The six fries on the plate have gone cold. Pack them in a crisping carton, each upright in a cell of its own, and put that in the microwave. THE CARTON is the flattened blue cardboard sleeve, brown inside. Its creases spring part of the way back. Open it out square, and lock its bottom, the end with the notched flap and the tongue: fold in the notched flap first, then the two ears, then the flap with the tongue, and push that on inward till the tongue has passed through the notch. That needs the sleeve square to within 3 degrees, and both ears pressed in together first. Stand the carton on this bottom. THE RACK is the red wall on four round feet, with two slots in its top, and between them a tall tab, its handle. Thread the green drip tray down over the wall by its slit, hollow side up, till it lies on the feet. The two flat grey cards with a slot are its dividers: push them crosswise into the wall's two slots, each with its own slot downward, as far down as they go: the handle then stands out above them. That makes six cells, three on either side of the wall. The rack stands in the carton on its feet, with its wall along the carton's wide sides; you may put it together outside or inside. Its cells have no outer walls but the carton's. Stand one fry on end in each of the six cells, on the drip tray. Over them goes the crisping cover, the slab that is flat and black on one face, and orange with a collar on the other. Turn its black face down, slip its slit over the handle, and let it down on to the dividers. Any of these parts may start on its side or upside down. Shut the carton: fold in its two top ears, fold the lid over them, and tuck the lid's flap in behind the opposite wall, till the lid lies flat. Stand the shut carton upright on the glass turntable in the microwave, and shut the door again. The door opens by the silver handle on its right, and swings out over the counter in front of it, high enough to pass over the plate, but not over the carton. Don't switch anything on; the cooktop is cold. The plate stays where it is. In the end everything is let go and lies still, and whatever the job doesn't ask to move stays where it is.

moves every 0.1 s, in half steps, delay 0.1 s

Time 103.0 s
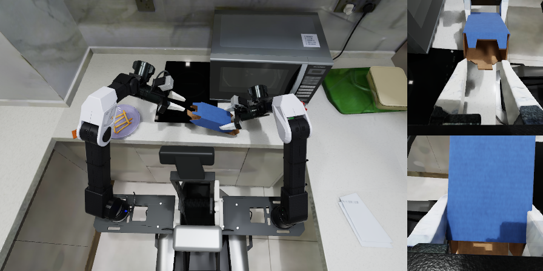C560 R514695381407536501501502600081 L477671382587550498498500400040

R500494500
hold
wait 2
L524484497503500498500
L549470492505498497500
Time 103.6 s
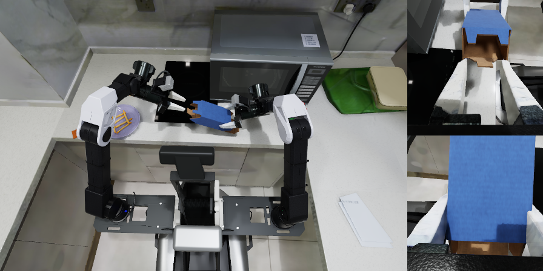C560 R514693382406534502501499600081 L477671382587550499499499400040

L561476489507500496500
L557486489507502496500
L535512496
L517528497
